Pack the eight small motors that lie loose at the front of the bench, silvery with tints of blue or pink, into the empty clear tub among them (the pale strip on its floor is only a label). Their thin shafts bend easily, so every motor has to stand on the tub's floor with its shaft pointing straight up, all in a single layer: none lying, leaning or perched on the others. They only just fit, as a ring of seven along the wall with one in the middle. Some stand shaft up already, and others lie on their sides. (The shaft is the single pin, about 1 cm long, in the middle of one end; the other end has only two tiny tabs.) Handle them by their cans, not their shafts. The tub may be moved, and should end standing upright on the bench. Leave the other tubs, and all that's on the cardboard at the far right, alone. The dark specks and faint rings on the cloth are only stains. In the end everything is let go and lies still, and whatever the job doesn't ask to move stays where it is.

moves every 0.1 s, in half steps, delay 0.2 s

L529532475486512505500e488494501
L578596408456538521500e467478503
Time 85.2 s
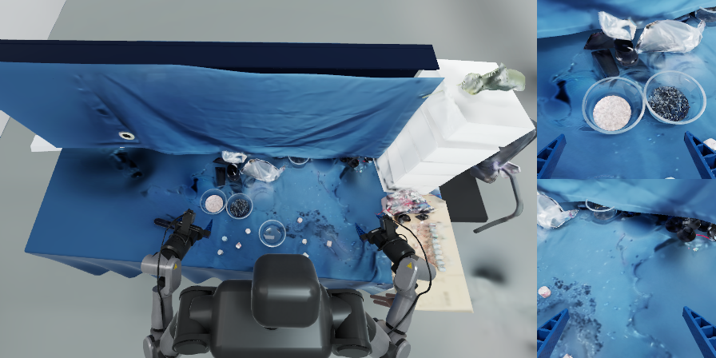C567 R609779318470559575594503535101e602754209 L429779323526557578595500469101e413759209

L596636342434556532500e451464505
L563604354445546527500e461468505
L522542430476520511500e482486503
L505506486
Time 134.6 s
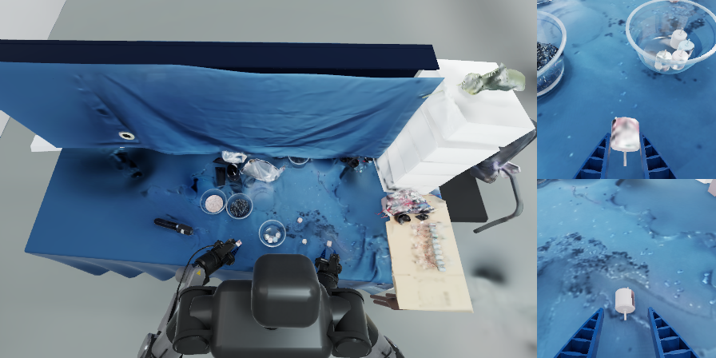C567 R578827293526550582595502469039e594752196 L468821300560561552563504423023e412756204

L612494515539572528490e505538586
L617494512547580532490e509534598
L613492510551588537490e513530610
L603492510556592540490e518522620
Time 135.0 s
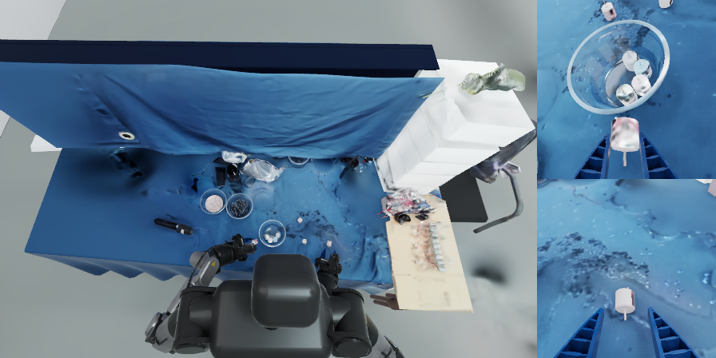C567 R578827293526550582595502469039e594752196 L488821302569563536517534407023e413762219

L588492513561594544490e523512623
L570496517562594548490e526500623
L554494524565590549490e528490619
L537492535565586549490e529480611
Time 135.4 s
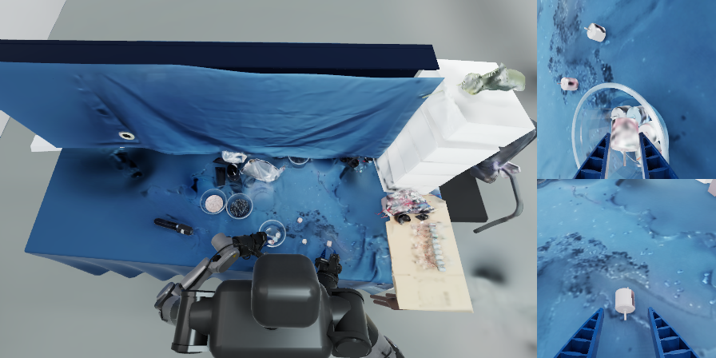C567 R578827293526550582595502469039e594752196 L507822304564575517445560443023e417766242

L523490540560578550490e532474601
L513484548553568547490e532470589
L508482547547558542490e530468575
L503480543539546535490e522470559
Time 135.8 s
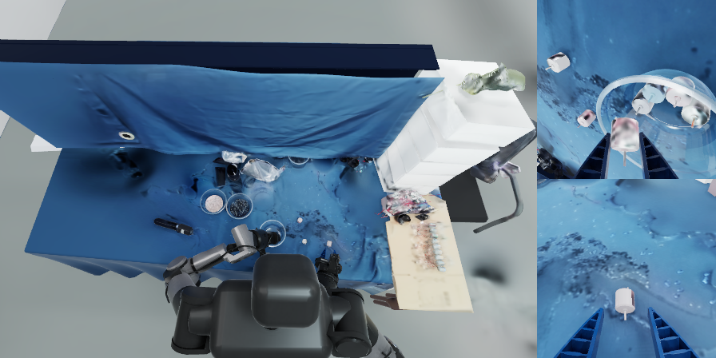C567 R578827293526550582595502469039e594752196 L512821311544587521410541515023e422762264

L501484534531534527490e517476542
L503488520518520514490e511486524
L503494508506508505490e504494509
L500498503
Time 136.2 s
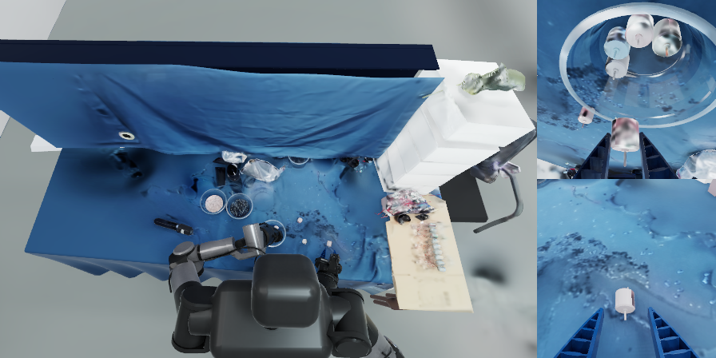C567 R578827293526550582595502469039e594752196 L513817319531589532414512549023e427757275

L501498502
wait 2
L501510502502496499490
L501522504503494498490
L500530500503492498490
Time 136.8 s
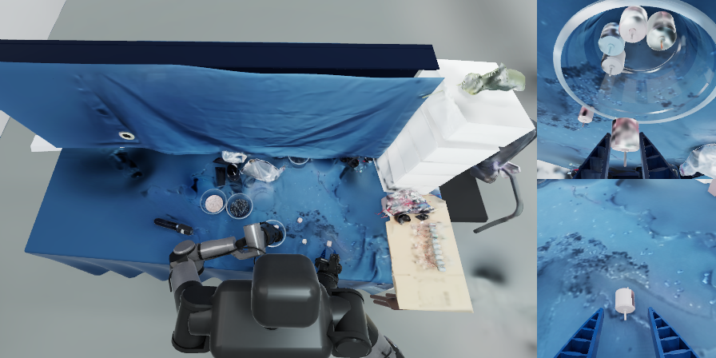C567 R578827293526550582595502469039e594752196 L513817320530589534414510551023e427757276

L500530500503492498490
L503530498502492499490e505506496
L501530502502492499490e504504499
L502524503503496498490
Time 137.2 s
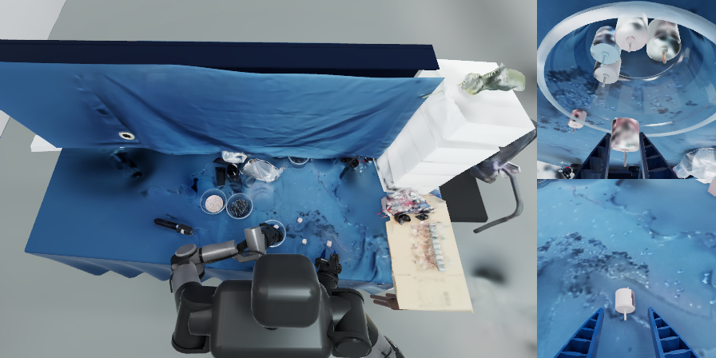C567 R578827293526550582595502469039e594752196 L512823321529588538412510546023e428759273

L500526500
L502530496
L503530498
L502522499
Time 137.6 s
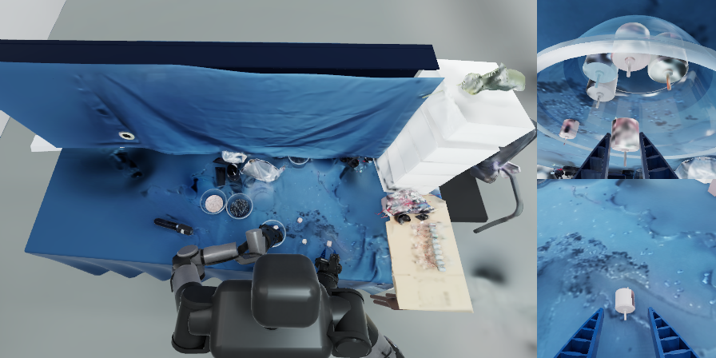C567 R578827293526550582595502469039e594752196 L512828321529587540411510544023e429760272

L502522496e502496506
L504524495e505498506
L502518496
L503512498
